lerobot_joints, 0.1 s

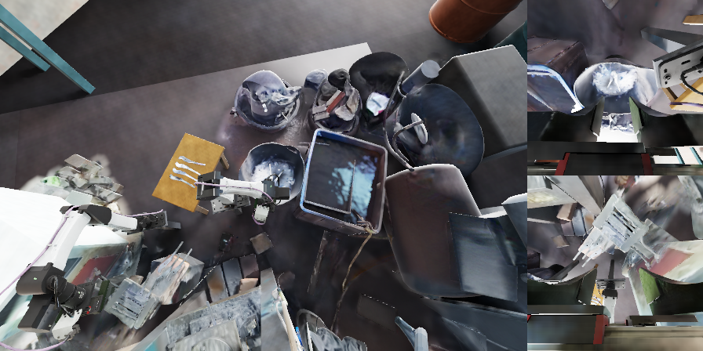R joints -10 86 111 -87 -4 -9, 276 -273 589, 48 -1 -88, -1 -100 0, 87. L joints 77 76 48 -65 8 103, 33 426 345, 12 -7 -99, -44 -90 1, 50. Camera 221 358 1477, -26 7 -96, 24 97 1
{"right_j1.pos": -10.2, "right_j2.pos": 85.5, "right_j3.pos": 111.1, "right_j4.pos": -87.4, "right_j5.pos": -4.5, "right_j6.pos": -8.9, "right_grip.pos": 100, "left_j1.pos": 77.2, "left_j2.pos": 75.9, "left_j3.pos": 48.1, "left_j4.pos": -64.8, "left_j5.pos": 7.7, "left_j6.pos": 103.5, "left_grip.pos": 58}

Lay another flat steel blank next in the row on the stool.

{"right_j1.pos": -10.2, "right_j2.pos": 85.5, "right_j3.pos": 111.1, "right_j4.pos": -87.4, "right_j5.pos": -4.5, "right_j6.pos": -8.9, "right_grip.pos": 100, "left_j1.pos": 87.5, "left_j2.pos": 80.3, "left_j3.pos": 51.6, "left_j4.pos": -65.2, "left_j5.pos": 7.8, "left_j6.pos": 109.8, "left_grip.pos": 58}
